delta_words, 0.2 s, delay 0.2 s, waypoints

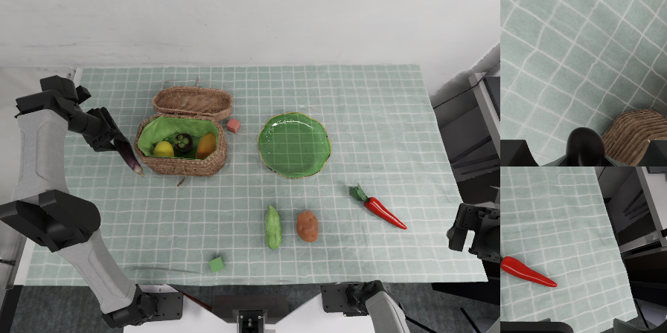R 495 547 17, 33 83 46, 94 -25 -23, 74. L -408 664 302, 5 97 25, 83 -18 53, 37. Camera 755, 0 94 33, 100 0 0

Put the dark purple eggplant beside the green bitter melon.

R left 1 away 1 tipaway 0 open 1 L up 30 tipaway 0 close 37
